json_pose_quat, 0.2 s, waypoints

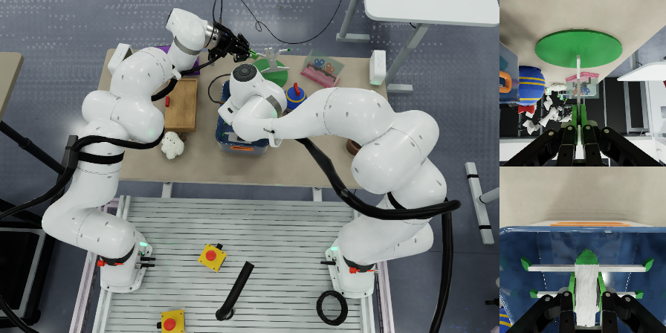R 420 -6 65, 0 0 -100, 6 100 0, 31. L 724 -33 116, -2 -86 -51, 100 -2 -1, 7. Camera -184 -23 1149, 39 0 -92, 3 -100 2
{"right": {"position": [0.420, -0.006, 0.065], "rotation": [0.001, -0.031, -1.000, -0.001], "gripper": 0.031}, "left": {"position": [0.724, -0.033, 0.116], "rotation": [0.344, 0.619, 0.609, -0.357], "gripper": 0.007}}

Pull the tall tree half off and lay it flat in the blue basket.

{"right": {"position": [0.422, -0.005, 0.041], "rotation": [0.003, -0.031, -1.000, -0.003], "gripper": 0.000}, "left": {"rotation": [0.345, 0.617, 0.610, -0.357], "gripper": 0.000}}
